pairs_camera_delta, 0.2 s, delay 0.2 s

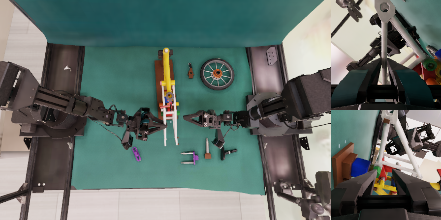R 85 30 695, -100 -2 8, -8 6 -100, 27. L -5 59 647, 97 16 17, -6 -53 85, 7. Camera 793, 2 -22 -97

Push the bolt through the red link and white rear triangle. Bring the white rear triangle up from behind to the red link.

R: position x=+5 y=-13 z=+15 rotation rx=+5.1 ry=-5.5 rz=-5.2 grip=+1 | L: rotation rx=+0.1 ry=+0.0 rz=+0.0 grip=-7
